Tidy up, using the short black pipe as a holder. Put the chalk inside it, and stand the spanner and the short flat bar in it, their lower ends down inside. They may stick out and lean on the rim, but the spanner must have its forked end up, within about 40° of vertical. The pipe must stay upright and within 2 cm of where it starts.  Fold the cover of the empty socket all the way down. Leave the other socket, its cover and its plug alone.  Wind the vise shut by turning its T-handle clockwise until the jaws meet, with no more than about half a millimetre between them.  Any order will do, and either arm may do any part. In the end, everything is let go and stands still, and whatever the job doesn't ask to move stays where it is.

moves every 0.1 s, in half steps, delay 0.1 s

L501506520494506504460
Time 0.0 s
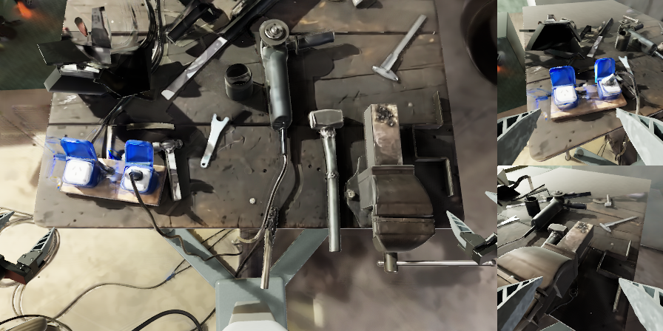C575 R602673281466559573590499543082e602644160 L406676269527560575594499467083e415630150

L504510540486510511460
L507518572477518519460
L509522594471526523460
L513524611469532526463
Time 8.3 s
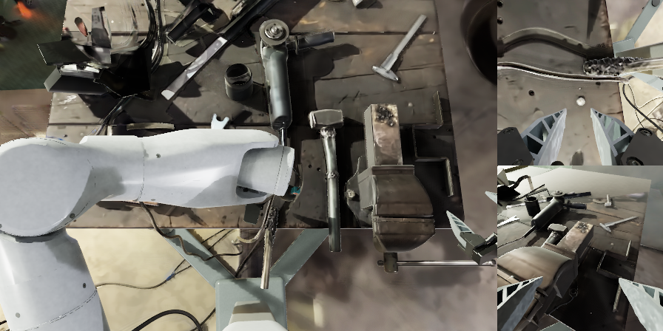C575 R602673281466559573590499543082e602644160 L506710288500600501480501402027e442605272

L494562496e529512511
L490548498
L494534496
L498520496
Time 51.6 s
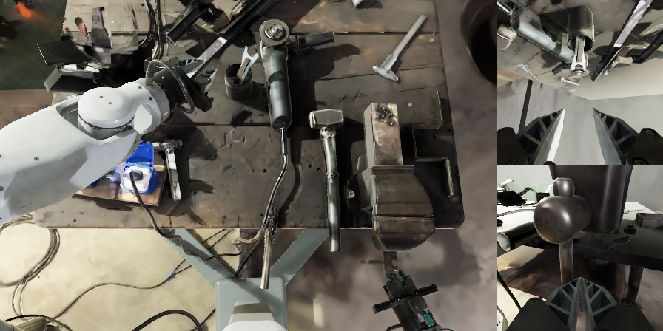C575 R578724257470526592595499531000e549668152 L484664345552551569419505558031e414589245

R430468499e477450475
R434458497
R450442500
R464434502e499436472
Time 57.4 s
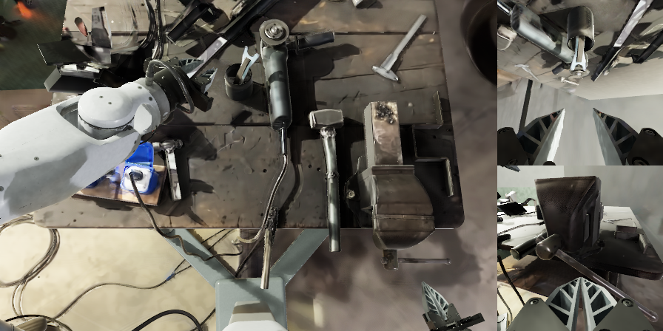C575 R594709244470526592595500531000e566649144 L484664345552551569419505558031e414589245

done
